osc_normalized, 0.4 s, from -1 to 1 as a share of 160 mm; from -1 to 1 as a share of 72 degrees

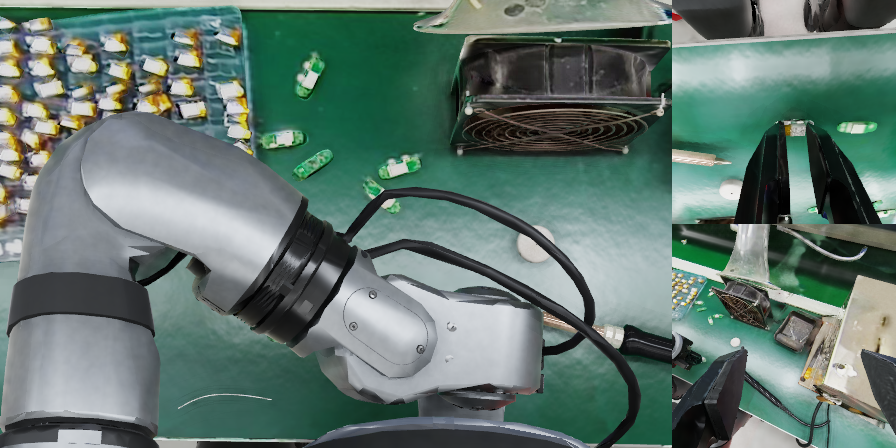R 165 -277 265, 72 34 -61, 39 -92 -5, 80. L 126 -29 20, -1 1 -100, 5 100 1, 14. Camera 109 39 753, 14 1 -99, 3 -100 0

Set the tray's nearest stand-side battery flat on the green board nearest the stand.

[0.000, 0.000, 0.000, 0.000, 0.000, 0.000, -1.00, -0.002, 0.003, -0.007, 0.000, 0.000, 0.000, 0.78]
